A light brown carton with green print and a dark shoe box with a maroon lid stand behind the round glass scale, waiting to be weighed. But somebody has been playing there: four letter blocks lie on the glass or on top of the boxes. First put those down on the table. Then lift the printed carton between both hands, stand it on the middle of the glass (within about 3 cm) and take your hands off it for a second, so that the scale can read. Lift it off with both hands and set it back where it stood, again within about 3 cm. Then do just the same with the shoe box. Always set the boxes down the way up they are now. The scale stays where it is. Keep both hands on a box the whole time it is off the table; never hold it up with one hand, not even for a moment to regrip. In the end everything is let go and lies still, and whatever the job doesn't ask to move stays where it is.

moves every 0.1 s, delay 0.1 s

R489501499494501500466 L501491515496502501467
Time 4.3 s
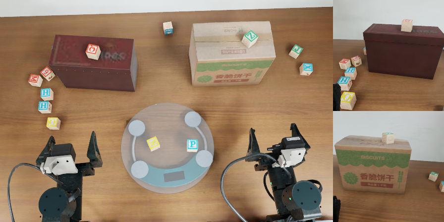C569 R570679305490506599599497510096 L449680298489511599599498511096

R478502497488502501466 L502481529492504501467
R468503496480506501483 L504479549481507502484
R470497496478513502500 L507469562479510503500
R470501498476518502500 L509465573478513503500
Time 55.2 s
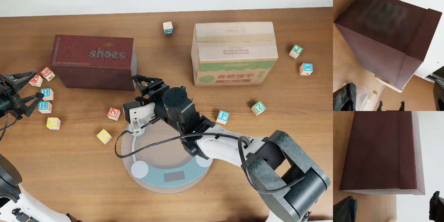C569 R485691337431533564499411545067 L414690339564537568501412547068

R504504496 L503496498
R504504496 L503497498
R503502496 L503497498
R501500498 L502499499
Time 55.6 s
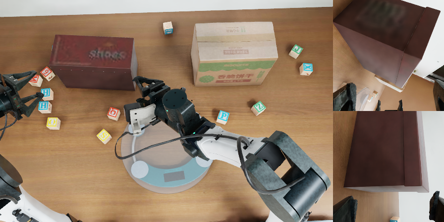C569 R486693336432534565499411546067 L415689339564537568502411546068

hold
hold
hold
hold
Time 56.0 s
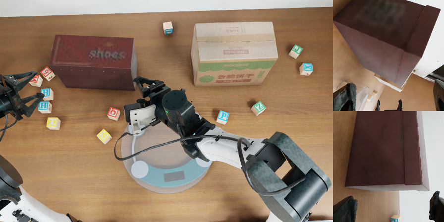C569 R486693336433534566500411546067 L415689339564537568501411547068

hold
hold
hold
hold
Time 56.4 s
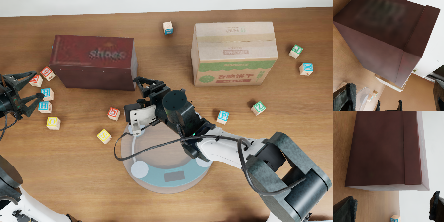C569 R486693336433534566500411546067 L415689339564537568501411546068

hold
hold
hold
hold
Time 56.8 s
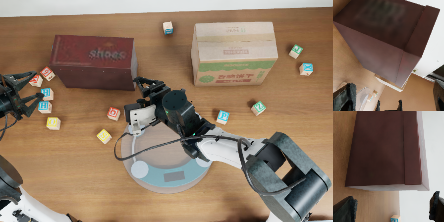C569 R486693336433534566500411546067 L415689339564536568502411546068

hold
hold
hold
hold
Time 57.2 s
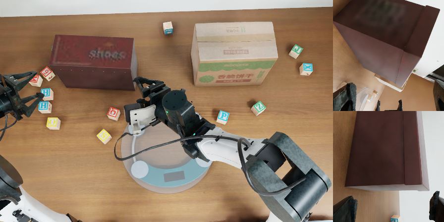C569 R486693336433534566500411546067 L415689339564537568502411546068

done
